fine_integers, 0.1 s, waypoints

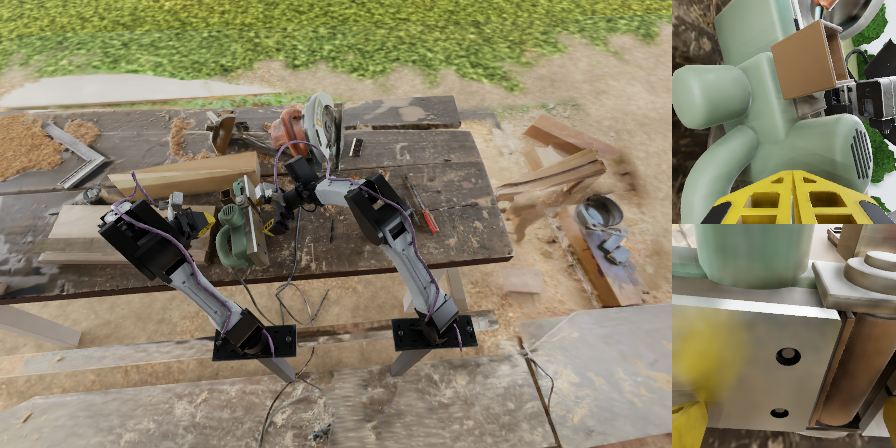R 350 222 57, -23 89 -40, 97 24 -2, 89. L 306 349 116, 51 -77 -39, 0 -45 89, 0. Camera -198 22 935, 50 -2 -87, -5 -100 -1
34993,22176,5666,-12924,-16244,-8238,8937,30624,34935,11612,19819,3275,5437,0

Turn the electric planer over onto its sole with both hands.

33090,24488,5594,-12073,-16574,-8168,8956,30246,34842,11428,19866,3303,5174,48
